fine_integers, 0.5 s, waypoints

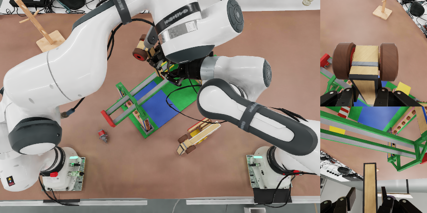R 308 -7 405, 39 70 -59, -91 41 -12, 50. L 325 46 455, 31 51 -80, 92 -38 12, 32. Camera -87 15 1036, 35 1 -94, -1 -100 -1
30849,-706,40452,-12763,18540,5063,5023,32459,4605,45467,-22678,-15853,-8386,3211

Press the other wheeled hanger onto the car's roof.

30826,-756,40313,-12773,18557,5032,5076,32438,4869,45528,-22696,-15792,-8430,46
